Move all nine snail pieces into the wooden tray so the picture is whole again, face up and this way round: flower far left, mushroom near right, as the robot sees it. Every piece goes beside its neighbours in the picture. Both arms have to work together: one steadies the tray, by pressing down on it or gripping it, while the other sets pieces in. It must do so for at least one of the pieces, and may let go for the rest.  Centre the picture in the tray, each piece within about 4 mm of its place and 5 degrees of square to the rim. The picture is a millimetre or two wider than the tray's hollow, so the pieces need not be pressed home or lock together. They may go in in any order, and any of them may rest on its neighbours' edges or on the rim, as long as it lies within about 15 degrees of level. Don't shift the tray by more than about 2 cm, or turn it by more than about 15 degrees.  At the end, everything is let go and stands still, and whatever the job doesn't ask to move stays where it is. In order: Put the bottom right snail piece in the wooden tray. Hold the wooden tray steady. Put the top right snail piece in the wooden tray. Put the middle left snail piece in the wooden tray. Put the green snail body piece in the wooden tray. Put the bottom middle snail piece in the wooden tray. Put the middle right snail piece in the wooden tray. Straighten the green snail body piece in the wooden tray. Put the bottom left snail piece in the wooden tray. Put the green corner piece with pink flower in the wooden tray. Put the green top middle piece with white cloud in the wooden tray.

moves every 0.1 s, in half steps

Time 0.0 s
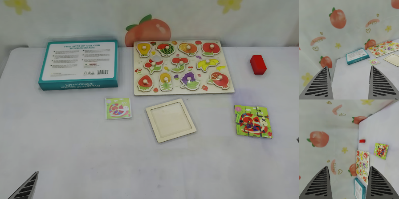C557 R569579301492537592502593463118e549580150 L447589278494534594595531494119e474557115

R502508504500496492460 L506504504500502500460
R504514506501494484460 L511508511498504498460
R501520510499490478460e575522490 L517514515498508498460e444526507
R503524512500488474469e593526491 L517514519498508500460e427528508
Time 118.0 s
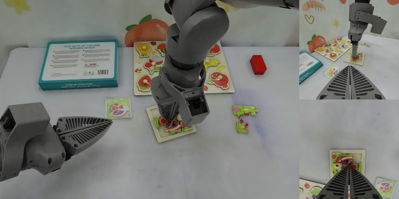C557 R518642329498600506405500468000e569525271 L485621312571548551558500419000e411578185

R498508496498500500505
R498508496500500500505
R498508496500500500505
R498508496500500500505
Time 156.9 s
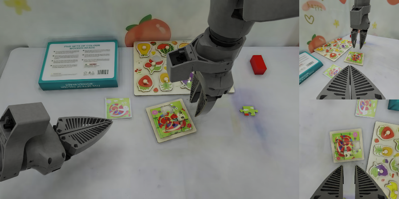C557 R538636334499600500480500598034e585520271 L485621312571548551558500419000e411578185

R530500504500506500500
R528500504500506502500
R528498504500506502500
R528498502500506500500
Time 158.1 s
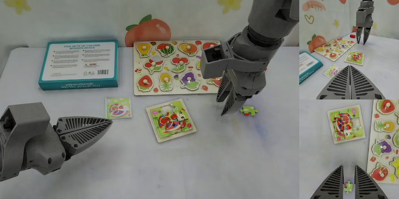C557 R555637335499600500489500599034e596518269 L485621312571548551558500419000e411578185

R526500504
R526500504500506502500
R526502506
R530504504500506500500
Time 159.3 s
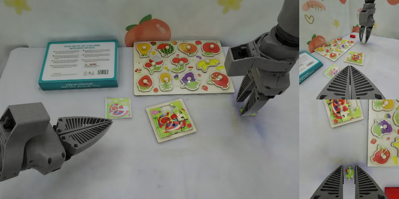C557 R568638336500600500496500600034e602518266 L485621312571548551558500419000e411578185

R514502503
R512504501
R512504501
R512504503500504500500
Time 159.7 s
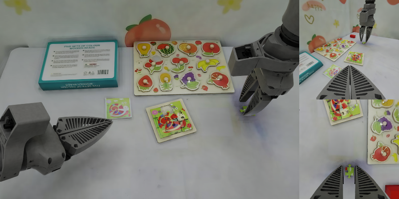C557 R570638336499600500497500600034e603518266 L485621312571548551558500419000e411578185

R514504503
R512506501
R512506501
R512506503
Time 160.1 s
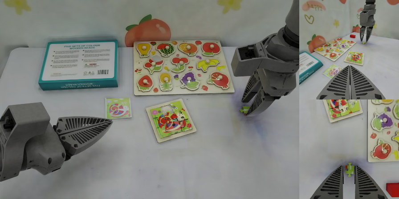C557 R572639336499600500498500600034e604519266 L485621312571548551558500419000e411578185

R514504503502502500500
R514504503
R512504503500504500500
R510504505
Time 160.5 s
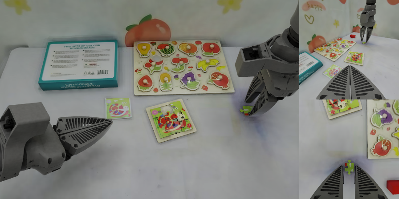C557 R574639336499600500499500600034e605519265 L485621312571548551558500419000e411578185

R506502502
hold
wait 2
R500508500
R500516500
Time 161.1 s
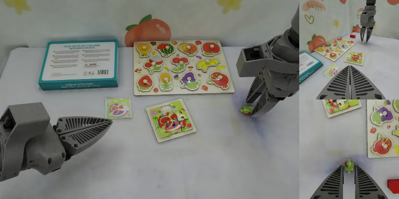C557 R575640336499600500500500600034e604520265 L485621312571548551558500419000e411578185

R498518502
R498514504
R496510504
R496508504
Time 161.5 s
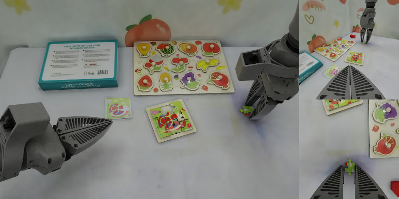C557 R576643336500600499500501600034e604522265 L485621312571548551558500419000e411578185

R494506504
R496504504
R496502504
R496500502
R496502502502500500490
R496502502502500500490
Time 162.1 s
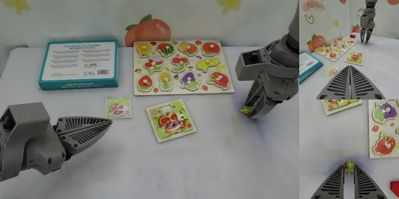C557 R576643336499600500500500600028e604522265 L485621312571548551558500419000e411578185

R496500502500500500494
R500498504
hold
hold
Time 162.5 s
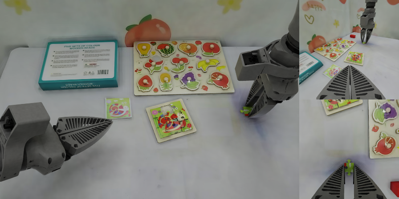C557 R576643336500600500500500600026e604522265 L485621312571548551558500419000e411578185

R498494500
R498490500
R498484502
R500482500
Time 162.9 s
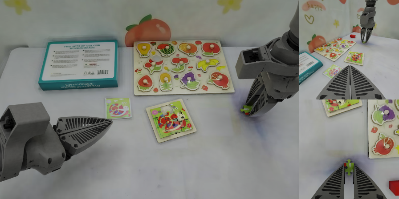C557 R575642336499600500500500600026e604521265 L485621312571548551558500419000e411578185

R500476500
R500470500
R502476500
R502488500
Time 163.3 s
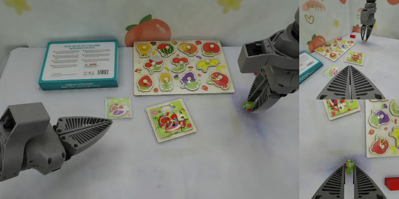C557 R575637336499600500500500600026e605518265 L485621312571548551558500419000e411578185

hold
hold
hold
hold
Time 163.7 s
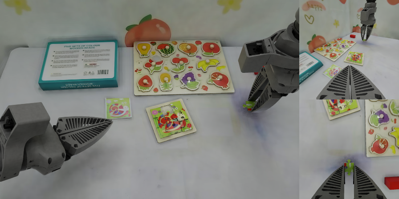C557 R575636336499600500500500600026e605517265 L485621312571548551558500419000e411578185

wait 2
R480500507502496500500e488502505
R423500520502486500500e451512521
R346502529502472502500e404530534
R285508517502462504500e370544534
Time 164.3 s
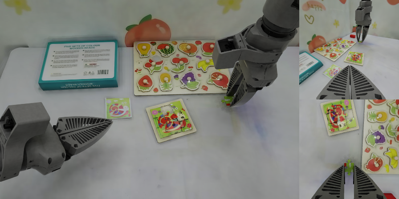C557 R555636340499600501488499599026e594521269 L485621312571548551558500419000e411578185

R262516490500460506500e360550522
R283518469498466508500e373548509
R350514467498476506500e414534499
R433510482500490502500e462516498
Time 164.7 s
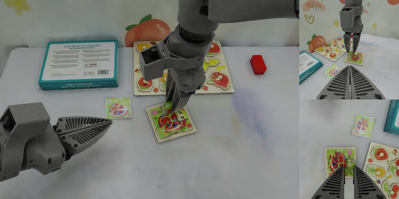C557 R520638336495600499469499595026e573528271 L485621312571548551558500419000e411578185

R482504497
R498500504
R496500504
R496500504
R496500504
R498500504
R498500504
hold
R498500504
R498500504
hold
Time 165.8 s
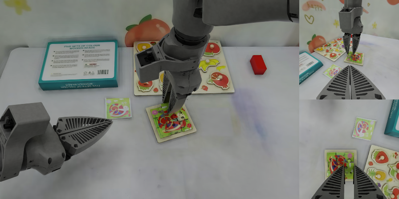C557 R519638335495600499469499595026e572528271 L485621312571548551558500419000e411578185

hold
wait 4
R500504500
R500508500500498502500
R498508500
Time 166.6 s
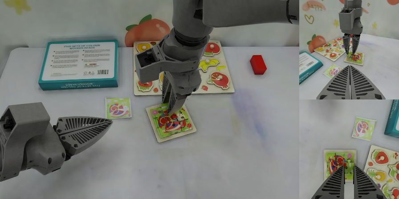C557 R519639336494600499469499595026e572529271 L485621312571548551558500419000e411578185

R500508502
R500506502
R500504500
hold
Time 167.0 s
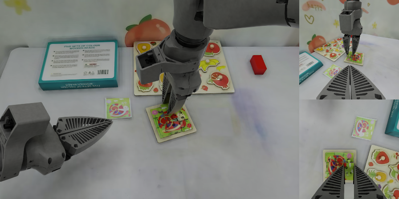C557 R519640336494600499469499595026e572530271 L485621312571548551558500419000e411578185

hold
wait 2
R500500500500500500509
R500500500500500500509
R500500500500500500507
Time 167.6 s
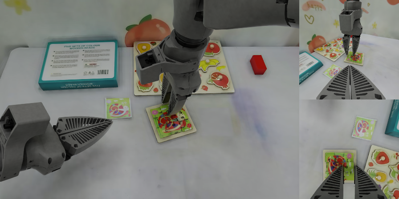C557 R519640336494600499468499595032e572530271 L485621312571548551558500419000e411578185

hold
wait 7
R500498500
R500492500
R500486500
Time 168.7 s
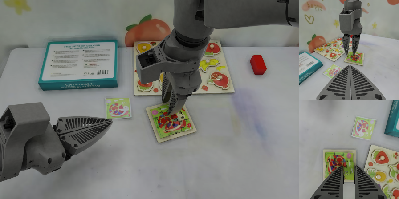C557 R519639336494600500468498595033e572529271 L485621312571548551558500419000e411578185

R502476498
R506470494
R508468494498502498500
R508468494
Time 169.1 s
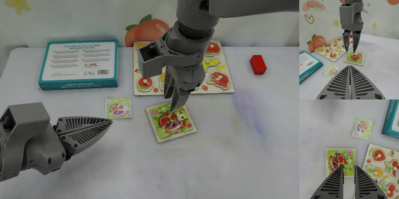C557 R520634336494600500468498595033e574525271 L485621312571548551558500419000e411578185

R506468492e508462504
R508468492e510460503
R506464500502498498500
R504470498
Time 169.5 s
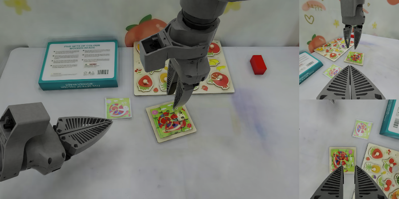C557 R522629335495600500468499595033e576519272 L485621312571548551558500419000e411578185

R512482495500500498517
R518492493500502498517
R519496491500502498510
R516496493
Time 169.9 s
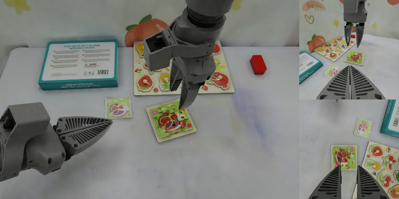C557 R524627335496600500468498595048e578516272 L485621312571548551558500419000e411578185

R516496493498500498500
R514498493
R513498491498500496500
R513498491
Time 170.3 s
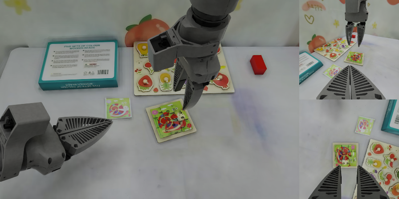C557 R526626334497600500468499595048e580515272 L485621312571548551558500419000e411578185

R512496493
R514498493
R514498495e504480498
R514500495e502480498
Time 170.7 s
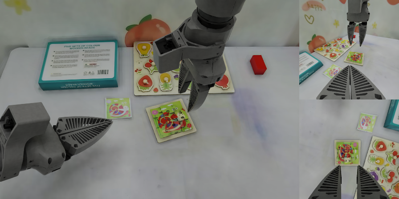C557 R529626333498600500469500595048e581513272 L485621312571548551558500419000e411578185

R504494496502500498500
R506498492
R512498493
R512500495
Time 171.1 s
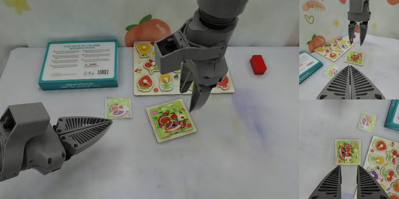C557 R530626333499600501468499595048e582511271 L485621312571548551558500419000e411578185

R510500495
R506500494
R504500496
R502500496
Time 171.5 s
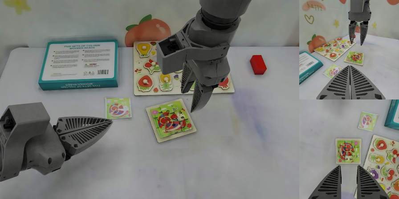C557 R531626333499600501468499595048e582510271 L485621312571548551558500419000e411578185

R502500496
R504500496
R502500496
R502500496
R502500496
R502500496
R502500496
R502502496
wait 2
